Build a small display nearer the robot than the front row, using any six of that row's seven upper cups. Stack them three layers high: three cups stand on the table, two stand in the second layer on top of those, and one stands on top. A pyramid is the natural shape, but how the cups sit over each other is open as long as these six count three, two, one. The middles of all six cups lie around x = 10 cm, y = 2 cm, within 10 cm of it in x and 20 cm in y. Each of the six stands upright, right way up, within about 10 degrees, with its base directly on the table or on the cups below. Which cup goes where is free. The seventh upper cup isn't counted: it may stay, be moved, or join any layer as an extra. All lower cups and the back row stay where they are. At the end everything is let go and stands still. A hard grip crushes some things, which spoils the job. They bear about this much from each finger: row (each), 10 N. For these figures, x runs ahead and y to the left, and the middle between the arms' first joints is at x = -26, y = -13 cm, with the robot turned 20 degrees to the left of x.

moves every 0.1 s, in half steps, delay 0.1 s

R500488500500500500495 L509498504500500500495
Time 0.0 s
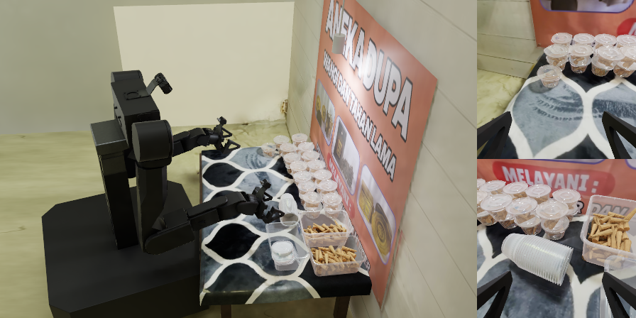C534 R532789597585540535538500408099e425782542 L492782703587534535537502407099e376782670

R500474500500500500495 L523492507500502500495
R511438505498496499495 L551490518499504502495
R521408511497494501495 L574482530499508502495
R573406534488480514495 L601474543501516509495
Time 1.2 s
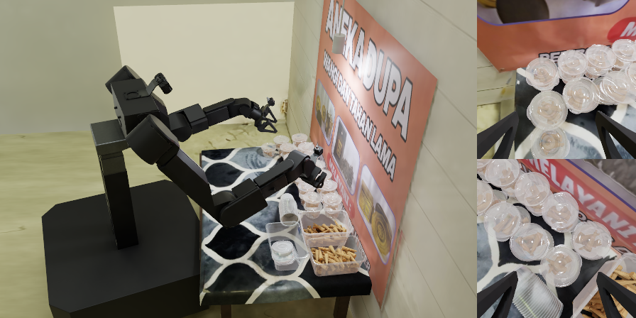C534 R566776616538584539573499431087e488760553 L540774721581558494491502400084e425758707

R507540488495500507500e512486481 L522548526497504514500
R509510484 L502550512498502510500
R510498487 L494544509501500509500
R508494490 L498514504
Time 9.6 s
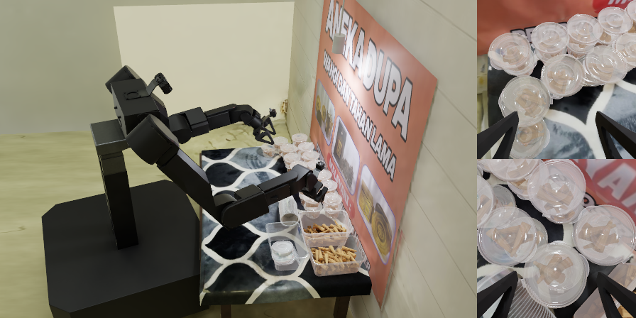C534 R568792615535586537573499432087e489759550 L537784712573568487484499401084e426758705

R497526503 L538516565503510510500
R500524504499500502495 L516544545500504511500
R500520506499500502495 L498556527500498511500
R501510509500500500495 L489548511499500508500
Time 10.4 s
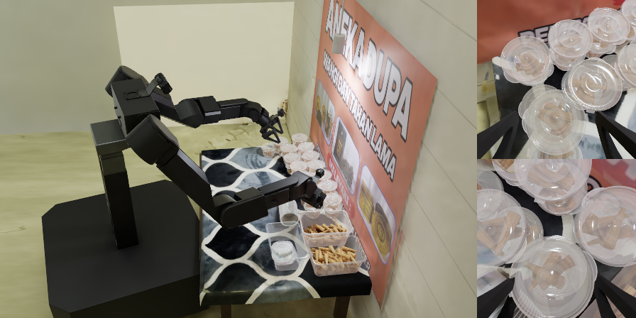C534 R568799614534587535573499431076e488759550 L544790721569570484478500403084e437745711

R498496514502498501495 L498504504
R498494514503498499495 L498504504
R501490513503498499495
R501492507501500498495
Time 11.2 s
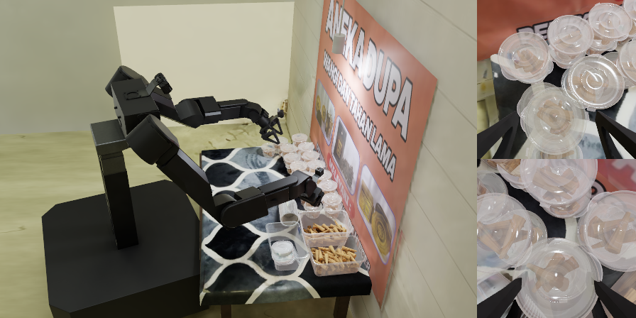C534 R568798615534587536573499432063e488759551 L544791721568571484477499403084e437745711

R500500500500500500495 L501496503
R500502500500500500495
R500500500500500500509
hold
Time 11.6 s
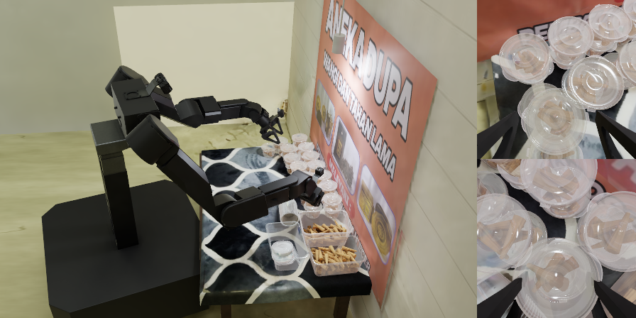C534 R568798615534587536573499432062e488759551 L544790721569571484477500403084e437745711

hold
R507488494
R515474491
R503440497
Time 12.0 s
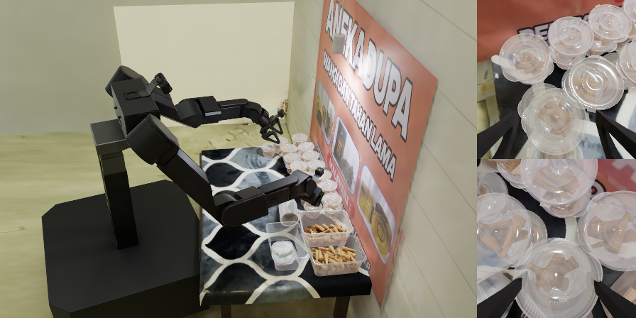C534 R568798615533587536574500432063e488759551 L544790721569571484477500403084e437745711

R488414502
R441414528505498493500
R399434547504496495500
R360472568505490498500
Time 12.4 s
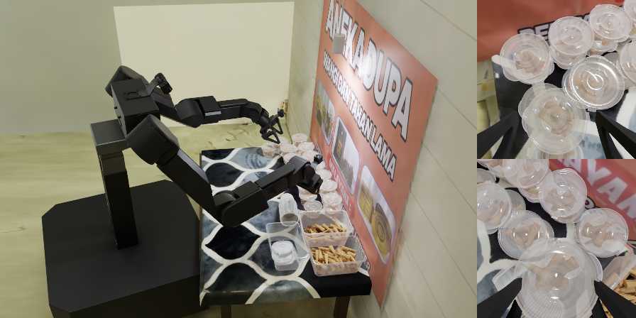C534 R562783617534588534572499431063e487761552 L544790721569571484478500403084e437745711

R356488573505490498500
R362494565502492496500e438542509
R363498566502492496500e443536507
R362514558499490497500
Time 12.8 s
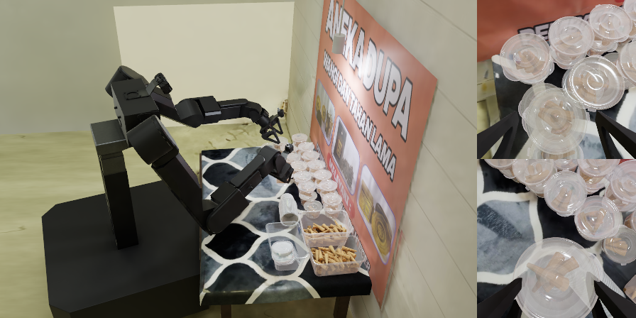C534 R536781631533587537575500434063e473771557 L544790721569571484478500403084e437745711

R357526565503492499500
R361544560502492501500
R370554555503492503500e424530512
R403568538e441520498
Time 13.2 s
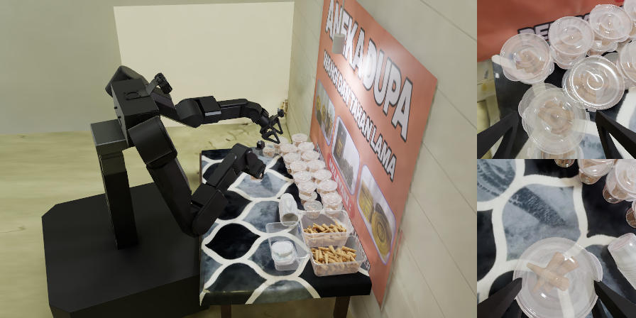C534 R510787643532586539577499437063e460778561 L544790721569571484478500403084e437745711

R425578526
R455580510
R470582499495498507500
R489560491494498504500
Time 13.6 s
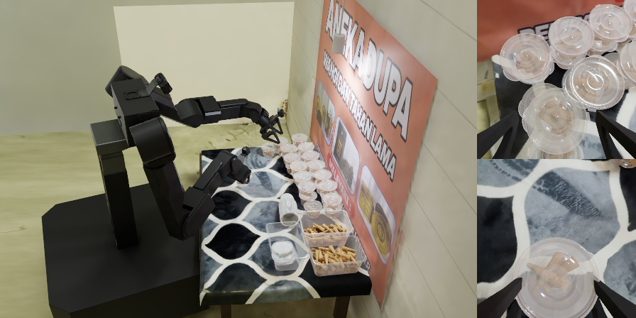C534 R498798649532585542579500438063e451781561 L544790721569571484478500403084e437745711

R491544490495500502500
R494530489
R491524485494500504500e503500486
R494518489e505498487
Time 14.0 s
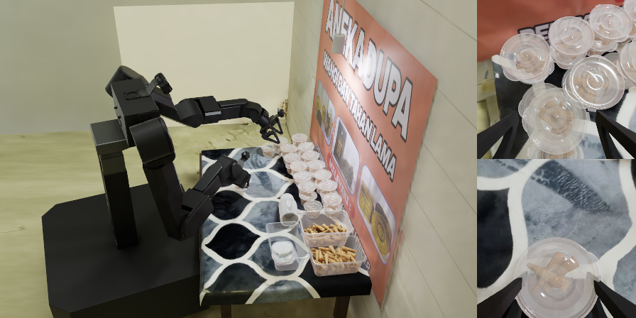C534 R498803650532585541579500438063e450781561 L544790721569571484478500403084e437745711

R496514490
R502514484
R504514484
R503512486
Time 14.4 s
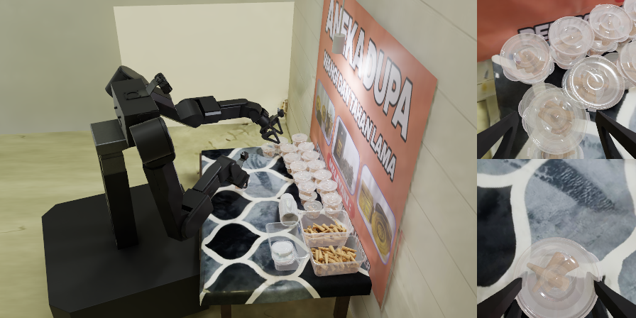C534 R497804650531586541579501439063e450781561 L544790721569571484478500403084e437745711

R499508491
R497504497
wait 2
R496506498 L498504499
R494512498 L498508499
R493518495 L496516498
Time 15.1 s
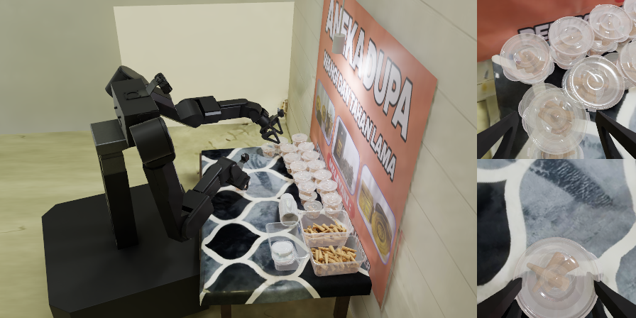C534 R497805649531586540579500439063e450781559 L544790721569571484478500403084e437745711

R491524494 L494528500497500501500
R495524496 L494536500
R498520499 L494538500
R498514499 L502526496501500503495
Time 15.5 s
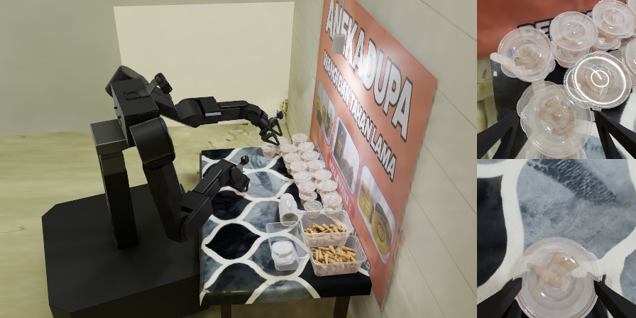C534 R497808648531586540579500438063e450781559 L543794722570570484478499402084e438744712

R500510500 L506520496501500503495
R499506502 L505516493499502502495
Re509498495 L507512488499502502495
Re510498496 L504512484499502502495
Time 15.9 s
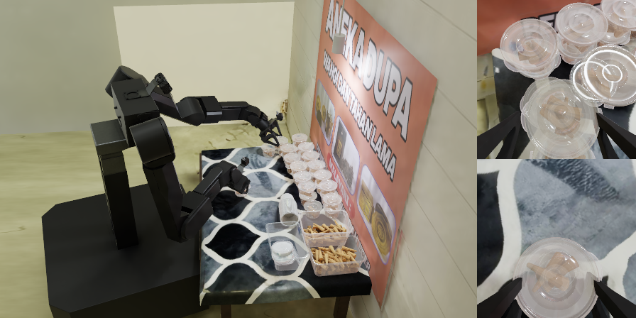C534 R497809648530587539579501438063e450781559 L544796724570570485479499402078e439742712

L505510483499502502495
R506496500501500498525 L504508484499502502495
R506494500501500498525 L502506484499502502495
R504494500501500498514 L504504484499502502495
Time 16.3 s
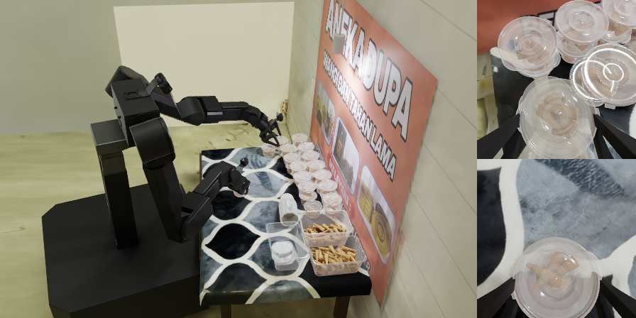C534 R496810648530587539579501439079e450781558 L544797724570570484479499402070e440742712

R504494502 L506504485500502500495
R502496501 L503504486500502500495
R502496501 L500502494500502500495
R502496501 L499502497500500500495
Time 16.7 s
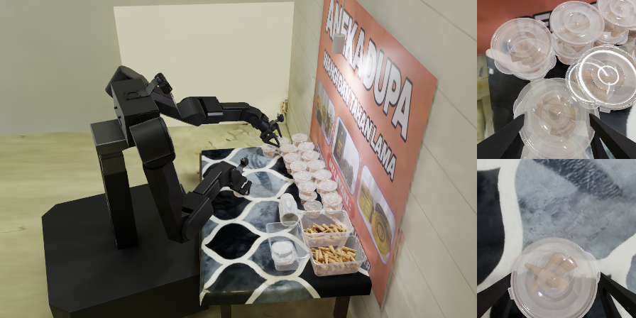C534 R497810648530587539579500439086e451781558 L544797722569570484478499402063e440742711

R502496501 L497504501499500502495
L500502500500500500495
L500502500500500500508
hold
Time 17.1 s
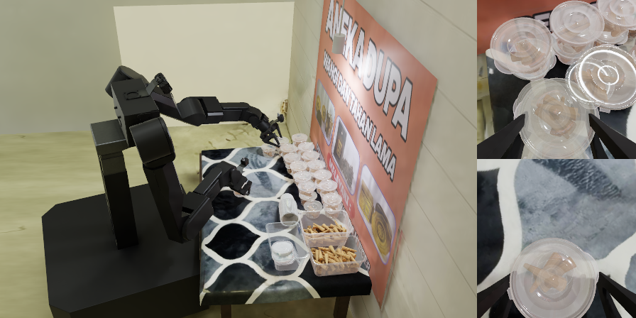C534 R497810648531587539579500439086e451781558 L544797722569570484478499402062e440742711

hold
R506488502 L493490506
R512476503 L488480513
R512444503 L491442505
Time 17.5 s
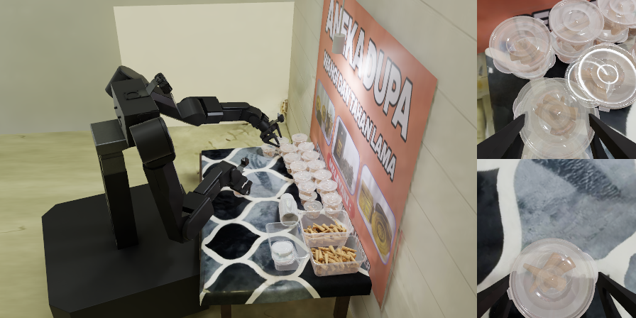C534 R497809648530587539579500439086e452781558 L544797722568571484477499403062e439743711

R507416503 L485420505500500496500
R534392501505498498500 L462414467501512492500
R564380496506496496500 L440418435502522490500
R606394484506498491500 L421446412503526488500
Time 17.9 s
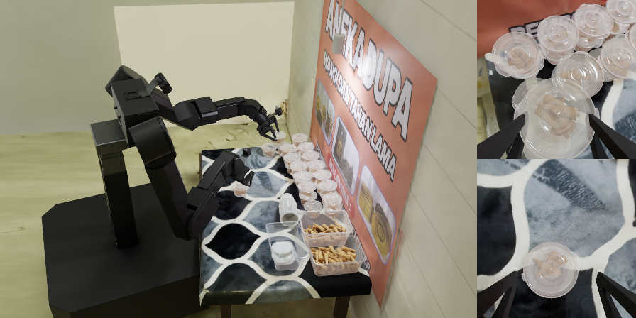C534 R500795648527588539580501441086e458778560 L538785716565573479472497404062e432749711

R622420476504496495500 L412462408501526492500
R630454466498496499500e607438470 L410472408501528492500
R641476462496496498500e605430465 L412478413504526491500
R645496457493496497500 L410498412503526493500
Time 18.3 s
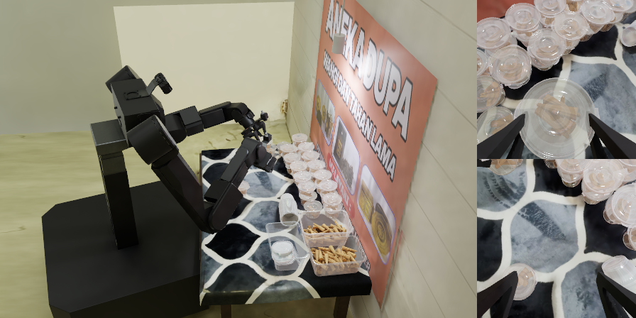C534 R523778645527585545584501446086e478768558 L521782695560572465453497412062e417762706

R636508462495498502500 L410512408500528494500
R631520465496498505500 L415530416502524496500
R630526462496498505500e568426491 L422544421502522496500
R607542464495500507500e555436498 L440558441503518499500
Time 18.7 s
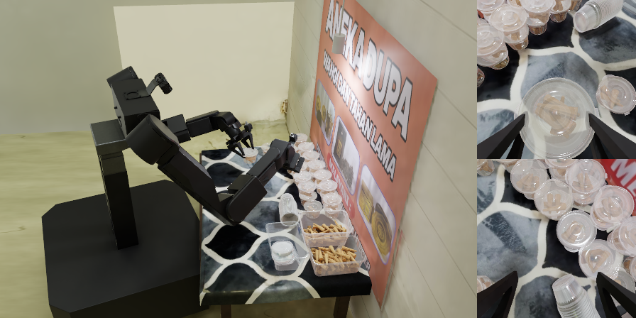C534 R549777640525585547588499453086e493755555 L504786677556570455438499421062e404769702

R589556462491502505500 L454566458502512501500
R546568478493502506500 L479558478
R519574484493502506500 L487556490
R502554496 L493542495
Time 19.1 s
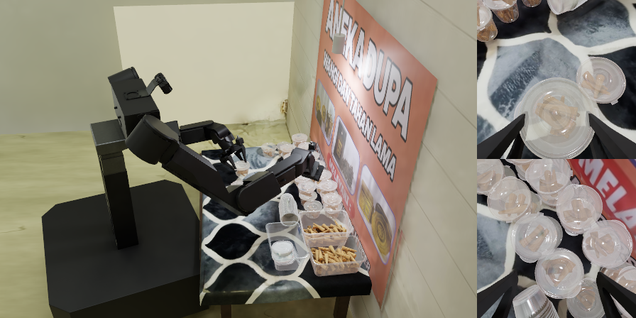C534 R565784635524585546589500454086e501746555 L498798671554570453433502426062e397772699

R496536500 L493530497
R495516507 L495516496
R493512508 L495508496
R493510508 L495504496
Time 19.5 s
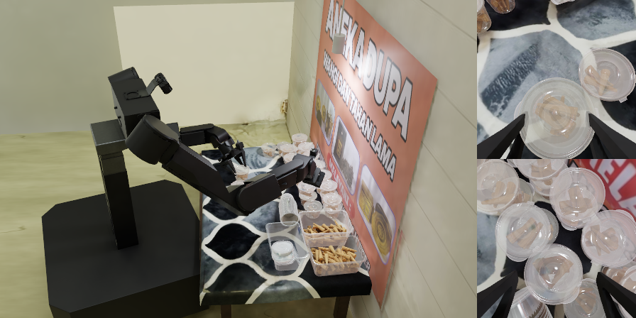C534 R566789634524586544588500453086e501746555 L497802671553570453433501426062e397772698

R492508510 L495504496
R492508510 L495504496
R492508510 L495504496
R492508510 L495504496
R492506510 L497502497
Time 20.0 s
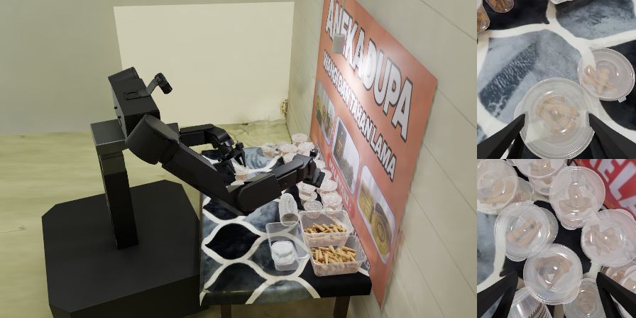C534 R566790634524586544588499453086e501746555 L497803670553570452433500426062e397772698

R493504506
R497502503
hold
hold
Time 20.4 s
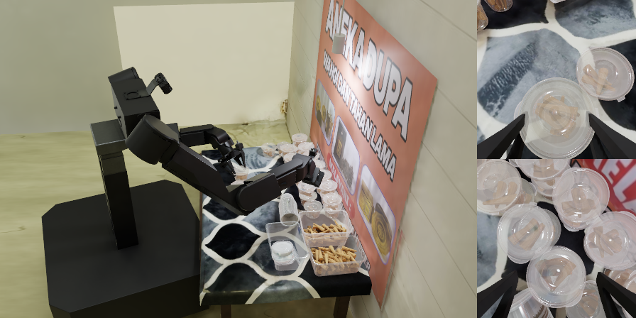C534 R565790635524586544588500453086e501746556 L497803670553570452433500426062e396772698

R496508498 L496506498
R495514496 L491512496
R490524492 L486520497
R489530489 L486520497
R491532490 L496514500
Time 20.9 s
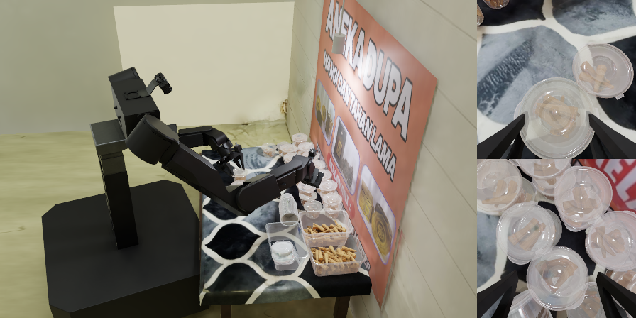C534 R564791635524586545589499454086e500746556 L495805669553570452433500426062e395773697

R499530491 L501512503
R503526493497502501495 L505510504
R502524496497502501495 L505506504
R501514503499500502495 L505502504
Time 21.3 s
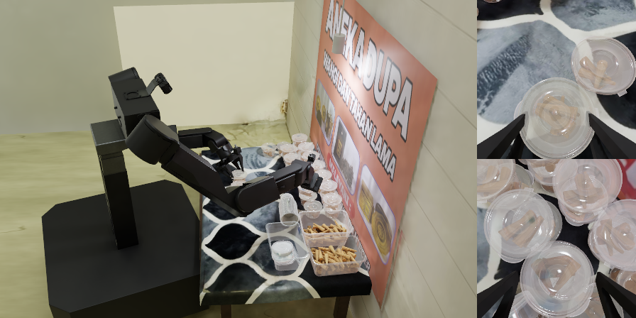C534 R564796634524586544588499453083e500747556 L495808669552570452433499426062e394773697

R501510503501500503495 L503500503
R503504499502500501495 L503500503
R503498497500500500495 L505500504
R504496500500500500495 L503500503500500500526
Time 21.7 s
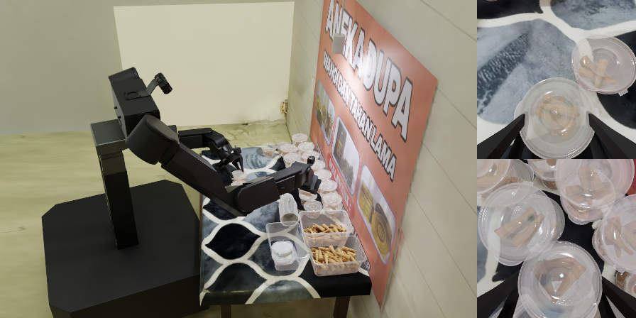C534 R564799634523587544589500453076e500747557 L495808669552570452433499426062e394773697

R504496500500502500495 L503498503500500500526
R504496500500502500495 L504496502500500500515
R504494502501500498495 L504494502
R504494502501500498495 L502496501
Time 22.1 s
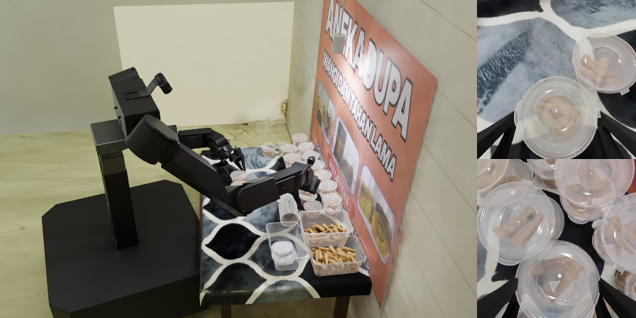C534 R564799634523587544588500453069e500747557 L495808669552571452433499426087e395773697

R502494501500500500495
R502494501500500500495
R502496501501500498495
R502498501500500500495
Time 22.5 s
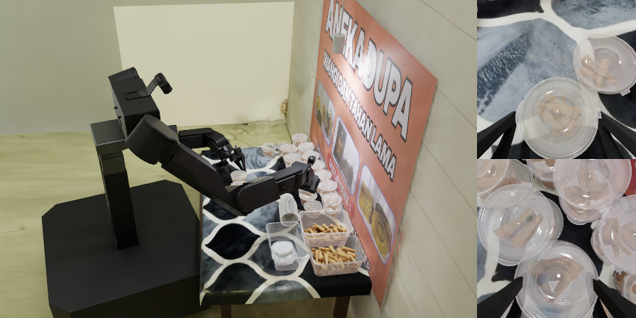C534 R564798634523587544588500453063e500747557 L495808669552570452433499426087e395773697

R499502497500500500495
R500500500500500500495
R499502497500500500508
R507490494 L503488510
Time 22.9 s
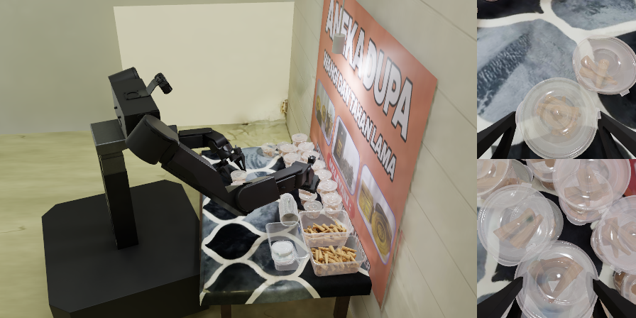C534 R564798634523587544588500453063e500747557 L495808669552570452433499426087e395773697

R512480487 L505476519
R506448490 L507448520
R497420490 L505424519
R456414491504500495500 L530402527505494493500
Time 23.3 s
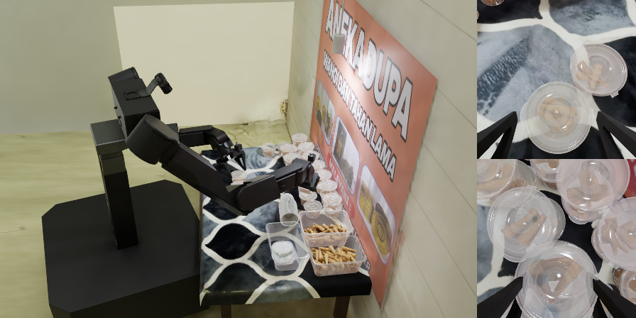C534 R563793634521588542589501454063e499747556 L495802669549571450432496427087e397772699

R412430484504500495500 L558388543504486491500
R369466488505496498500 L587400563502478490500
R358482488 L601422569502474490500
R362486489504496495500 L609454572498470495500
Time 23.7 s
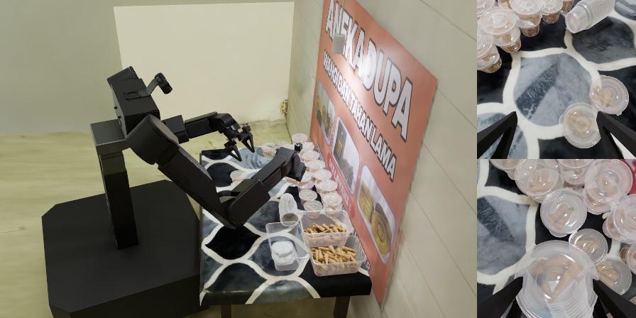C534 R546782633522588543588501452063e492755548 L507783677558569456439500420087e406768702

R368490485503498493500 L612476569497470497500
R367512483e439534447 L611492573496470498500
R364524484e441528448 L612500575494468500500
R376542480497494497500 L604512572494470500500
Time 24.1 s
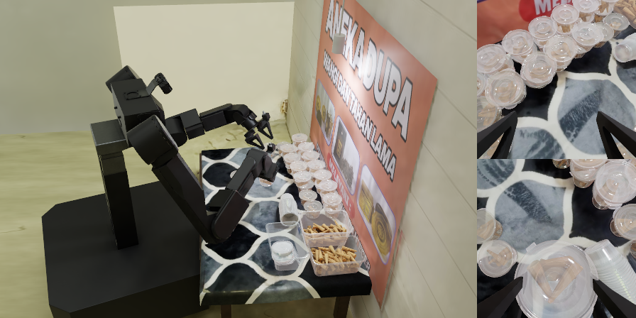C534 R520783632524586544587501451063e478765541 L530777691568566469457502410087e422762703

R382554487 L597524565494472500500
R413570486 L577542555494476504500
R435574491e457514474 L563552543496482505500
R467566491e478504480 L534564522500490506500
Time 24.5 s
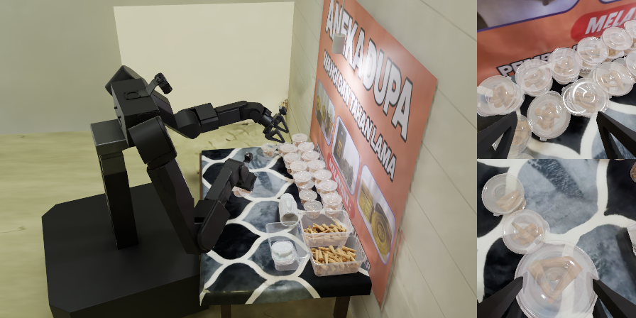C534 R500793631524586546588500453063e467771535 L550778704576562480474501403087e436753703

R485566483495500502500 L510570506499496508500
R501556477493502501500 L497556501500498506500
R499546476490502503500 L494544500499498508500
R499526482493502501500 L498522499
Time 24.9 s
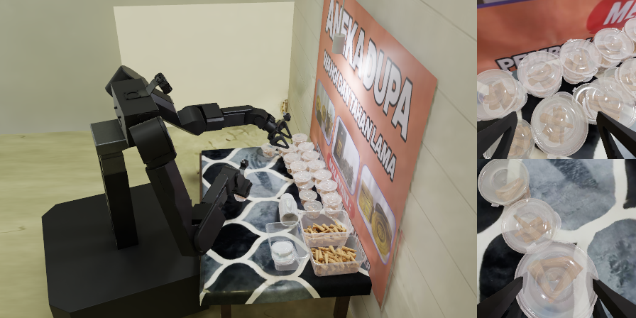C534 R498801631524585547589501454063e464772534 L553788707576563482478499403087e441749703

R499518482 L499512497
R497514486 L502504496
R497514486 L502502496
R497514486 L502502496
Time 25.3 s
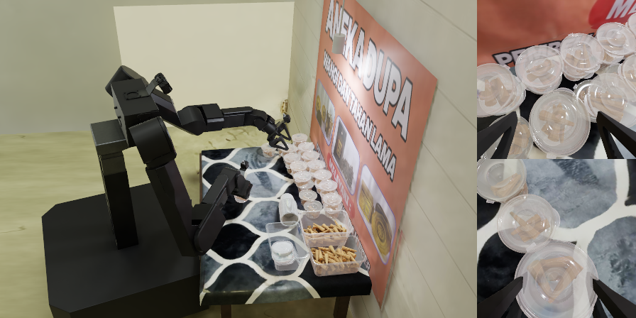C534 R498802631524586546589501454063e464772534 L552789707575564482478498402087e441749703

R497514486 L502502496
R499512487 L502500496
R500508489
R500504494
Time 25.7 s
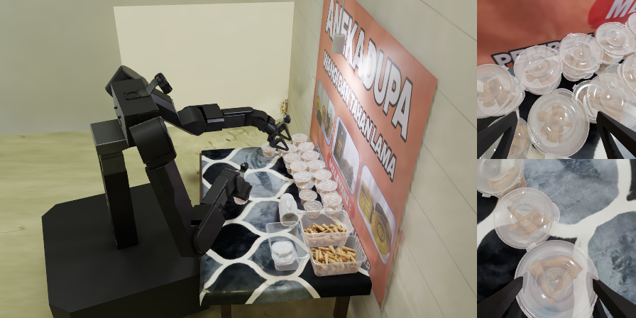C534 R497804630523586544588500453063e463772534 L553790706575564482478499402087e441749703

hold
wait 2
R499508497 L499506497
R497514497 L497510497
R496520494 L496520494
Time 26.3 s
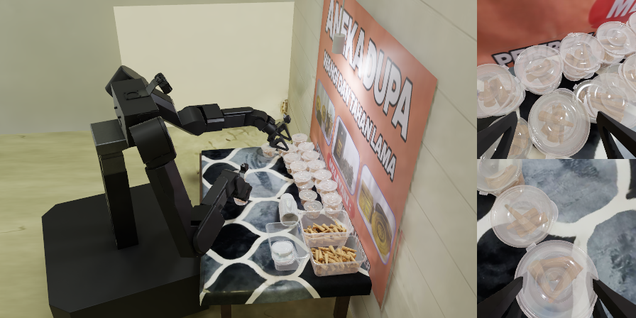C534 R497804629524586545588500453063e463772533 L553790706575564483478499402087e441749703

R497522497 L494526493
R501518498 L493534495
R502514501 L494534498
R504510502 L496534500498500504495
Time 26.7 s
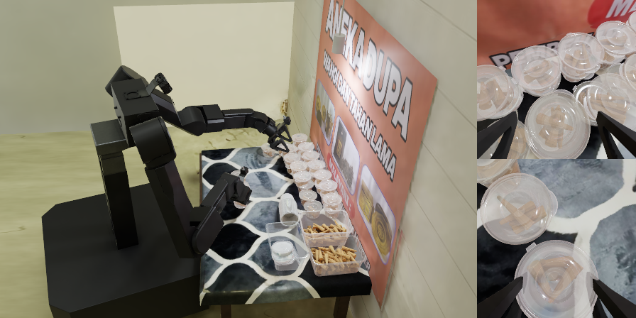C534 R497808629524587544588500453063e462772532 L553792705576563483478500403087e442749703

R503506503 L497530501498500504495
R500502504 L500518504499500502495
R500498504 L501510503499500502495
R500498504 L499508502499500502495
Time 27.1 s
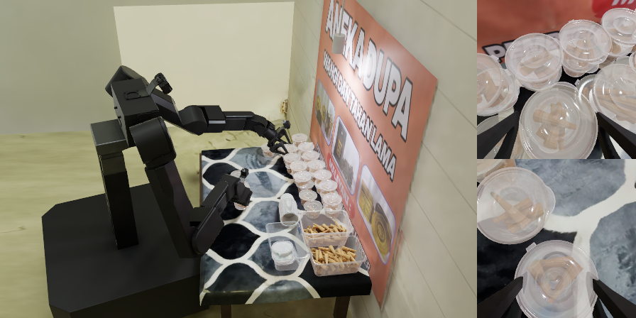C534 R498809628524587544588500453063e462772532 L553796706575563483478499402080e443748702

R500498504 L498506499499500502495
R500496504503500499525 L499504497499500502495
R500496504502500501525 L498502499500500500495
R498496504500500500515 L498502499500500500495
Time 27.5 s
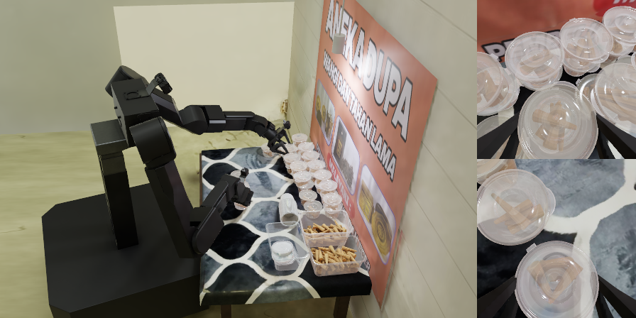C534 R498809628524586544588500453079e462772532 L553797706575564483478499402072e443748702

R500496504 L498502499500500500495
R500496504 L498504499500500500495
R500496504 L498504499500500500495
R500496504 L498502499500500500495
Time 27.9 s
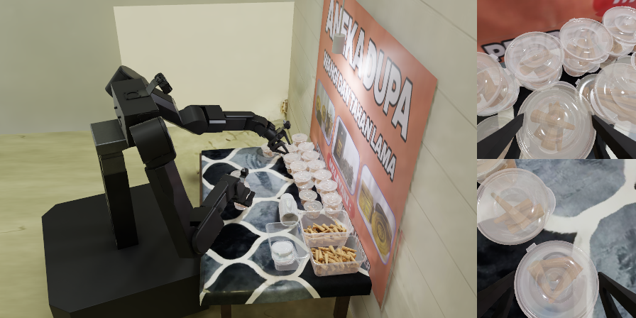C534 R498809628524587544588500453087e462772533 L553797706575564483478499402064e443748702

R500496504 L500500500500500500495
R501496503 L499500502500500500495
R508486497 L495490507500500500495
R516476493 L490478513500500500508
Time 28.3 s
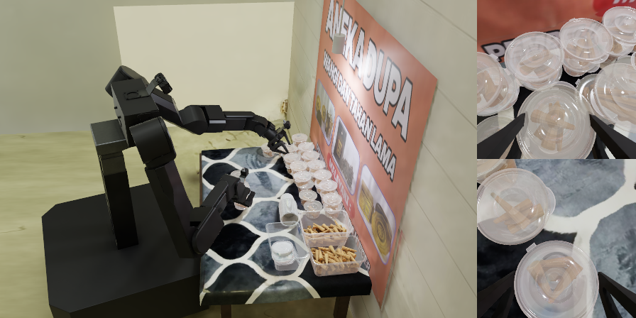C534 R498809628524587544588500453087e462772533 L553797706575564483478499402063e443748702

R519444497 L489446506
R520412499 L483426506499500497500
R544384514506502496507 L456422476499510493500
R564378524506504496507 L430424448499518491500
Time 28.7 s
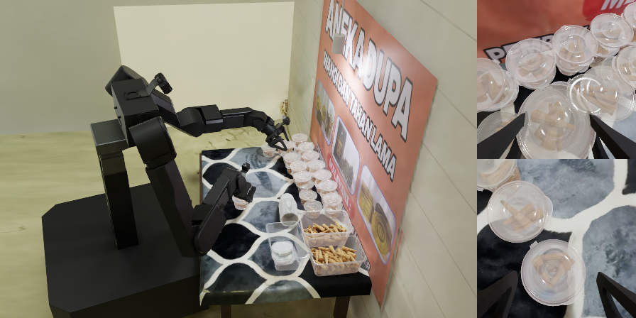C534 R499801627521589541588501453088e466770534 L549789703572567480475498403063e438752702

R603390539507508492500 L407450430501522492500
R611412551508508497500 L401464425501524492500
R620446555504510500500e592450561 L403468426501524492500
R627468549502512501500e587440557 L402472428501524492500
